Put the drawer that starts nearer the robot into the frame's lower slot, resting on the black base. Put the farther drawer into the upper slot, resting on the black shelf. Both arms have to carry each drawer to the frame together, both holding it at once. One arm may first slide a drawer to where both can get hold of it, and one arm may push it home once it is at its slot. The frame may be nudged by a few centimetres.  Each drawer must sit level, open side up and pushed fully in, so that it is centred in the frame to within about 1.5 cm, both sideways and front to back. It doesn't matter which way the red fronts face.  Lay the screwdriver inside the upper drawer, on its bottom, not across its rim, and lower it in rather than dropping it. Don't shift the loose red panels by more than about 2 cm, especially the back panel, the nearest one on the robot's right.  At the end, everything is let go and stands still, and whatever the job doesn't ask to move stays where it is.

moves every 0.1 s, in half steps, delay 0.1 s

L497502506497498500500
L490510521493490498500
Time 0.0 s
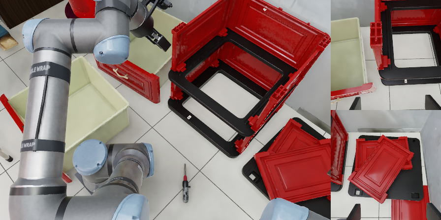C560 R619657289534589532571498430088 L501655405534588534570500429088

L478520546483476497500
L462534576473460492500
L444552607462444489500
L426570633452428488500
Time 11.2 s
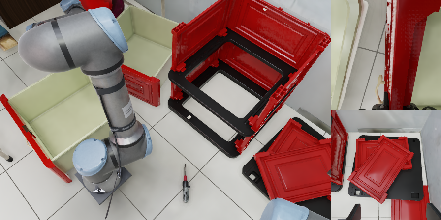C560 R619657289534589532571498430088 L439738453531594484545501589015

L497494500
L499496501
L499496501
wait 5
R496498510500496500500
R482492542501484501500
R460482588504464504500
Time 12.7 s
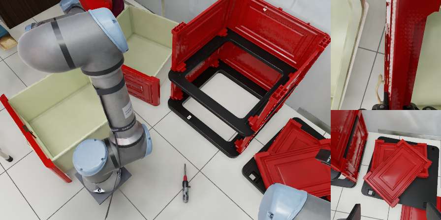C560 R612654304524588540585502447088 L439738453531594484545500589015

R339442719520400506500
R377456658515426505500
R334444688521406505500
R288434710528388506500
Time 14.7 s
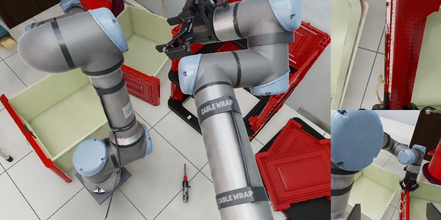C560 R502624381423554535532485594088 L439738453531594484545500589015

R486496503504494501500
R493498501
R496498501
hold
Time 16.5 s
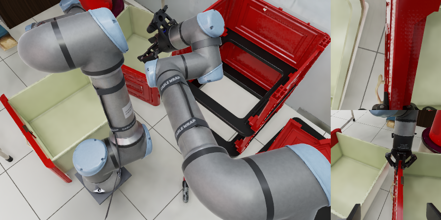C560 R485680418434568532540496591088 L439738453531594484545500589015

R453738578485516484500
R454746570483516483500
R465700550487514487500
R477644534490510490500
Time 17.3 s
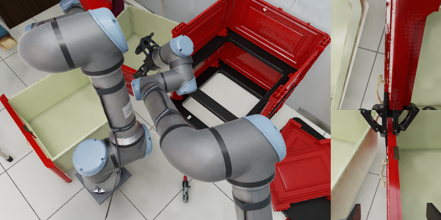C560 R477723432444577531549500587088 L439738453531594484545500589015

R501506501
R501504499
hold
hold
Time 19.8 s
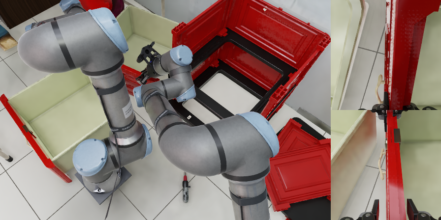C560 R478734431445578530549501587042 L439738453531594484545500589015

R501510501
R501510501
R501510501
R501508501
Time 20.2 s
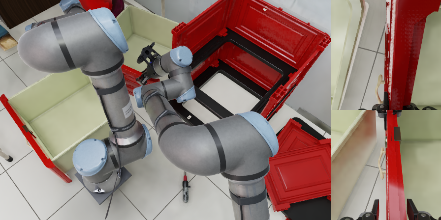C560 R478736432445578530549501587042 L439738453531594484545500589015

R501508501
R501508501
R500510500
R500510500
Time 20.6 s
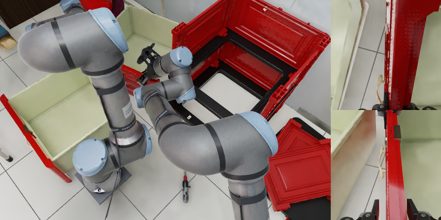C560 R478736432445578530549501587042 L439738453531594484545500589015

R500508500
R501506501
R501504501
R501502501501500501460
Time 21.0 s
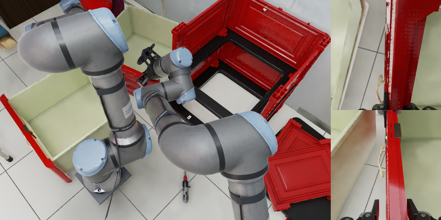C560 R478737431445578530549501587042 L439738453531594484545500589015

R501502501501500501460
R501500501501500501460
hold
R500500500500500500470
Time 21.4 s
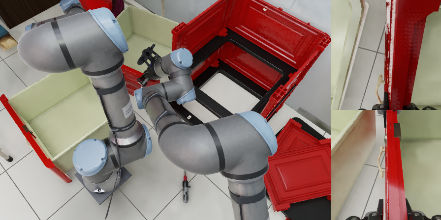C560 R478737432444577531549500587022 L439738453531594484545500589015

R500500500501500499486
R500500500500500500485
R500500500500500500485
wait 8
R499470496501502501490 L499466499
R497442494503504503490 L500434497503500503490
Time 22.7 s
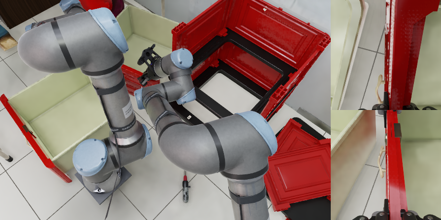C560 R478737432444577531548500587015 L439738453531594484545500589015

R500406486506504509490 L502388490506502509490
R500376480507504516490 L504354487510502516490
R503364469514502520490 L507332476517502520490
R508362462521502522490 L511320465522502523490
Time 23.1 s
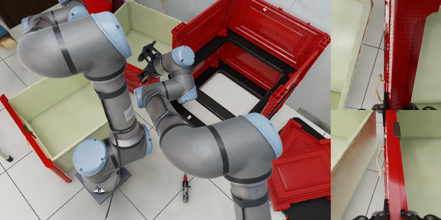C560 R478729430442575533550500587015 L439727451528595485545500589015

R505392468519500517490 L510360470519500517490
R511392465522498517490 L515358461522498517490
R518390464522494517490 L518358452524494516490
R525370462518486513490 L518346441520486512490
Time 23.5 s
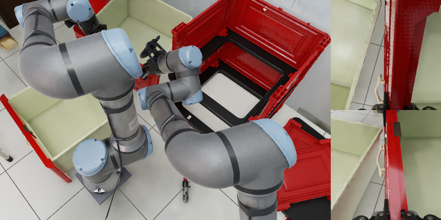C560 R479715426437567539550497587015 L440708447521598493546497589015

R529352461514478509490 L518336430514478509490
R523378469510480504490 L511372442510480504490
R525372471504474501490 L510372435504474501490
R526366472501470499490 L508372431501468499490
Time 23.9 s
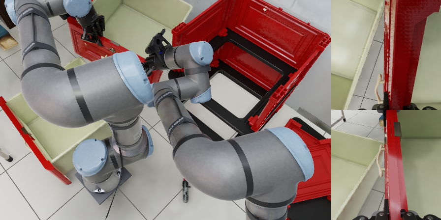C560 R482700422431562538544494590015 L442690440517599500540493591015

R529358472500466497490 L511368425500464497490
R530352471497462497490 L513364421499462496490
R529364475497466497490 L513376429499466496490
R524378476497472497490 L514390439497472497490
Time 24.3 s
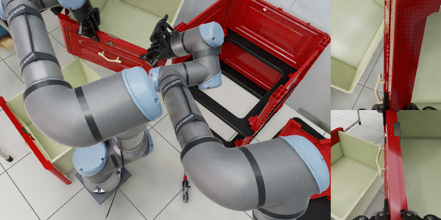C560 R485685419427563528531493595015 L443675431517598502527493596015

R520396481496478499490 L511406454497478497490
R516408485496484499490 L509420463497482497490
R513416487496486499490 L508428470497486497490
R512422489496488499490 L507432476497488497490
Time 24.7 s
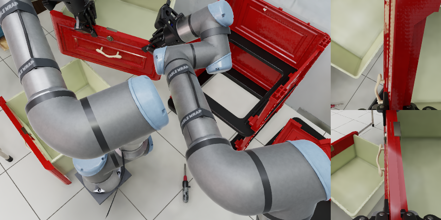C560 R487672417426564520521495598015 L445664425518598503517494598015

R510422490496490499490 L506434480496490499490
R510424490496492499490 L506436483494492497490
R510414490494494497490 L507428485494492497490
R512406489492494497490 L509420486492492497490
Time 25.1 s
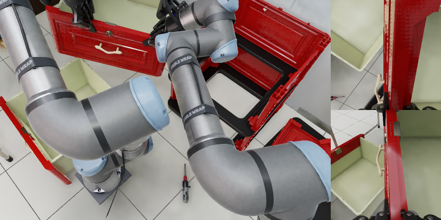C560 R489664416426565515517497598015 L446656422519598502513496599015

R513380482489496494490 L510398482489494494490
R515356475486496491490 L510380476486496491490
R509338461485500487490 L506368466486500486490
R505326448486502483490 L504362458486502483490
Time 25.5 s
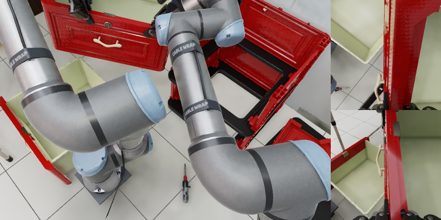C560 R490651414427567510515501599015 L447644419521598498510500600015

R502364453492504486490 L499394465490504484490
R498394458495504489490 L498422469493504487490
R495424463497504489490 L495450474497504489490
R494442465499504490490 L495464477499504490490
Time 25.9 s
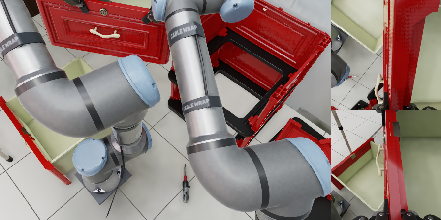C560 R491634409431572508516505599015 L447630415527596493511504599015

R492448466500504489490 L493472479500504489490
R492452466502504490490 L490476479500504489490
R489454466502504490490 L490476479500504489490
R489454466502504490490 L490478479502504490490
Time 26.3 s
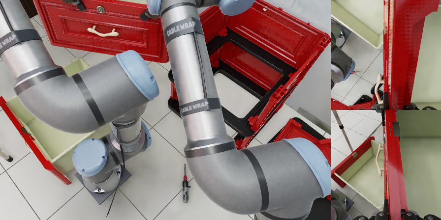C560 R490629405435575509518504598015 L446627412532595492513504599015

R491456467502504490490 L492478480502504490490
R495458466502504490490 L498482480502504490490
R501460463503504489490 L503484477502504487490
R504460460502504487490 L507486476502504487490
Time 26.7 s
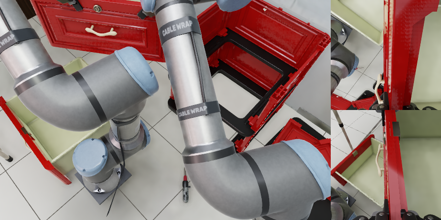C560 R489624402438578510520503598015 L445624409535593492515503599015

R506460458502506487490 L509486475502504487490
R509460458502506487490 L510486473502504487490
R509462458502506487490 L512488472503504486490
R509462458502506487490 L512488472504506487490
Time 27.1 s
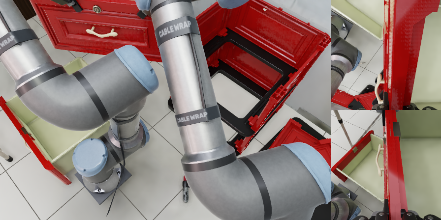C560 R490620397443581512522501598015 L446623406540591491517502598015

R506468463502504490490 L512490478503504489490
R516472468502504493490 L520490481502504493490
R525476471 L526492483501504496490
R532480472500504497490 L534492484
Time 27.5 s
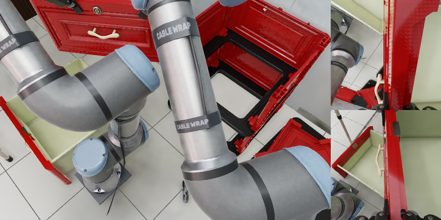C560 R491617393447584513524500597015 L448621403544589491519500598015

R537482472 L540492484500504497490
R540482472 L544492485
R543482472500504500490 L544492485
R544484474 L547492485499504499490
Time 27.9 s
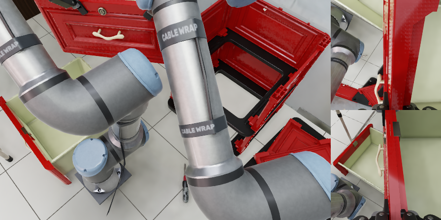C560 R495616391448584514526500597015 L452620401545589490521500598015

R541484474499504501490 L545492487
R543486472 L545492487499504501490
R543486472500504503490 L545490487
R543488472501506504490 L545490487500504503490
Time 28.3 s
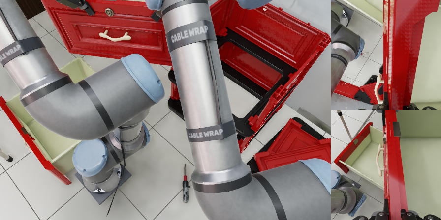C560 R500615388448584514527500596015 L458620399545589489522501597015

R543488472501506504490 L545488487
R543488472501506504490 L545488487503504503490
R544488474501506504490 L545488487503504503490
R544490474503504506490 L545488487504504504490
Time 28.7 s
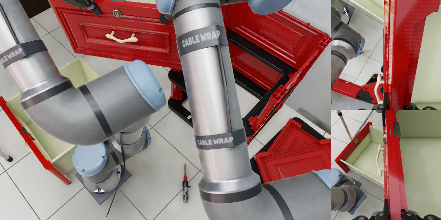C560 R506614385447584515529501596015 L463618397544589488524501597015

R543490475503504506490 L544490488504504504490
R541490474504504504490 L543490487504506504490
R539490471504506504490 L543490487504506504490
R539490468504506504490 L543490487504506504490
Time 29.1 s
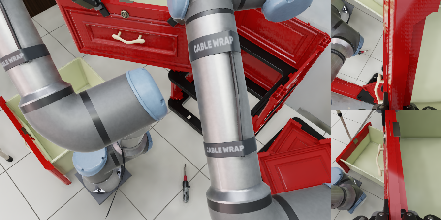C560 R511614383446583517531501595015 L468617395542590488526501597015

R539492468504508504490 L541490485504508504490
R539492468504508504490 L543490484504508504490
R539492468504508504490 L543490484504508504490
R540492467504508504490 L543490484504508504490
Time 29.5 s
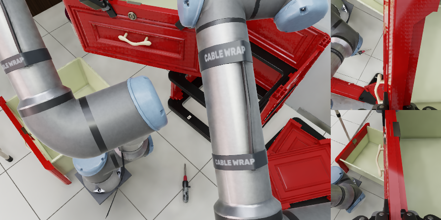C560 R515613379446582520534500594015 L474616393540591488529500596015

R539492468504508504490 L541490485504506504490
R537494467506508506490 L541490485504508504490
R536494465506508506490 L540492484504508504490
R535496464506510506490 L541492482504508504490
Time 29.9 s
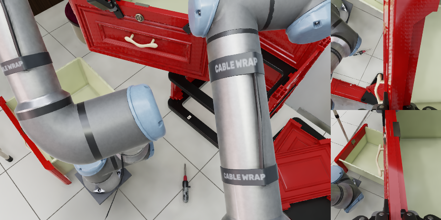C560 R520613376445580522537499593015 L479615391538592488532499595015

R536496462504510504490 L541492482504510504490
R535496461504510504490 L541492482504510504490
R535496461504510504490 L541492482504510504490
R533496462504510504490 L541492482507510504490
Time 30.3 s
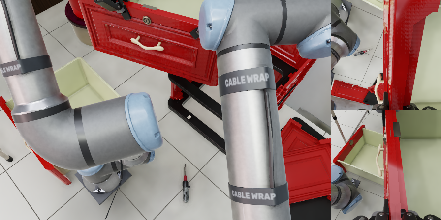C560 R524613372444579526541498591015 L484614388536592487536499593015

R533496462504510504490 L540494484507510504490
R532498464506510503490 L540494484507510504490
R530498462506512503490 L540496484506510503490
R532500461507512504490 L540498484506512503490
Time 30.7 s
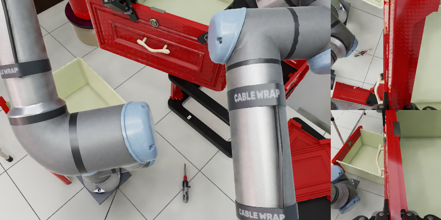C560 R529614367444578530544498590015 L488613386534593488540497592015

R532500461506512503490 L541500482506512503490
R532502461506512503490 L541500482506512503490
R532502461504512504490 L541500482506512503490
R530502460506512503490 L541500482506512503490
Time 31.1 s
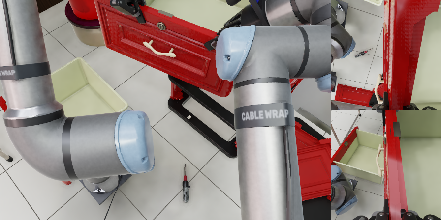C560 R533614363445576534549496587015 L493613384532594488544496590015

R529502461506512503490 L540500484506512503490
R529504461506512503490 L540504484504512501490
R530508462506514503490 L541508485504512501490
R530510462504514501490 L543512487504514501490
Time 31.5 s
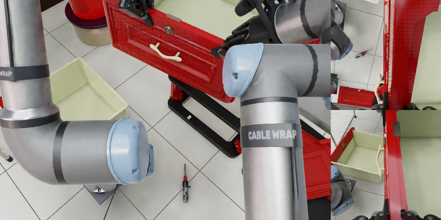C560 R536615359446575538553495585015 L498613381530595488549495587015

R532512464503514503490 L543514487503514500490
R532514464503514503490 L544514488503514500490
R530514465503514503490 L544516488503514500490
R532514464504514501490 L544516488504514501490
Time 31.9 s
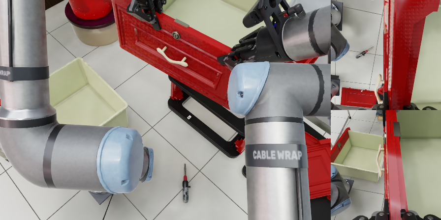C560 R540617355448574542558495581015 L503615379529595488554494584015

R529514467504514501490 L543516489504512501490
R527516471503512500490 L540520492501512501490
R524520476500512500490 L535526496500510500490
R522522482499510499490 L533530499499510499490
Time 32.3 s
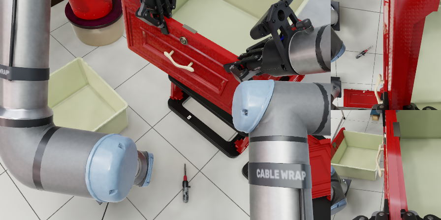C560 R544620351450573546562494578015 L508617377528595487559494581015

R520522483499510499490 L530532502497508497490
R519522488497508497490 L528532503497508497490
R517520489497508497490 L525530503497508497490
R516518490499508499490 L525528503497506497490
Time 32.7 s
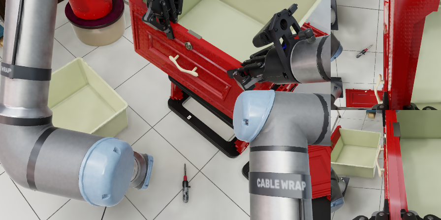C560 R546623349452574547565494575015 L512621377528595485562494579015

R514516489499506499490 L523526503499506499490
R513514490499506499490 L520524503499506499490
R511512492 L518520505
R510510493 L515518505
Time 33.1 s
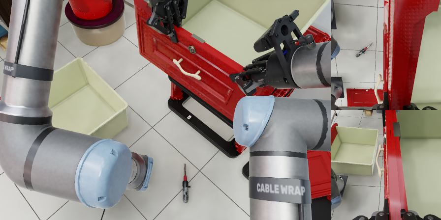C560 R548625348454575547567495574015 L514624377528594483564494577015

R509508494499504499490 L514516506499504499490
R507508496 L511516506
R506506497 L510516507
R506506497 L508514506499502499490
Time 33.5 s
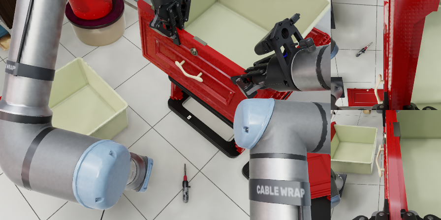C560 R549627348455576548568495573015 L516626377528594482565495576015

R504504499499502499490 L508514506
R504504499 L507512507
R504502499 L507512507499502499490
R501502499 L506510506
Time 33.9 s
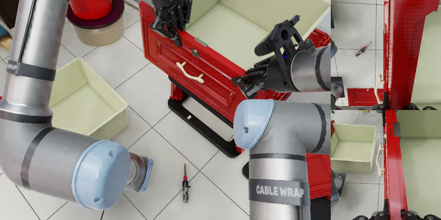C560 R550628348456576547569495572015 L517627377529594482565495576015

R501502499 L506510506
R501502499497502500490 L506510506
R501502499 L506508506499500499490
R501502499 L506508506
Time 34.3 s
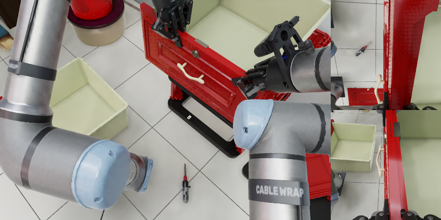C560 R550629348456577547569495572015 L517628377529594481566495575015

R501502499 L506508506
R501502499 L506508506
R501502499 L506508506499500499490
R501502499 L506508506
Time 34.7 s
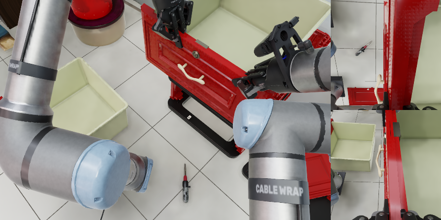C560 R550629348457577547569495572015 L517629378529594480566495575015

R501502499 L506508506
L506506506
L503506506
L503504506
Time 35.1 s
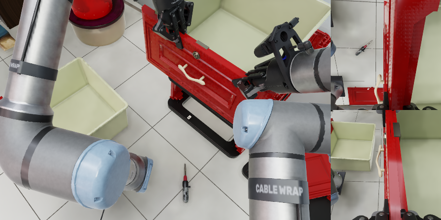C560 R550630348457577547570496572015 L518630378529593480566496575015

L503502506
L503502506
L501500504
L501500504
L501502504
L501502504
R501508501500502500490 L504512507499502499490
R504518504 L505524511
R506528506 L508534514
R507536507499502499490 L511540517
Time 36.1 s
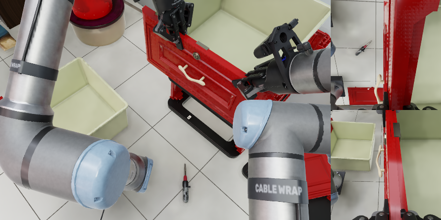C560 R551631348457577547570496572015 L518631378529593479566496575015

R508538509 L511544517
R508540509499504499490 L512546519501502499490
R508542509 L512546519
R507536507 L510540516
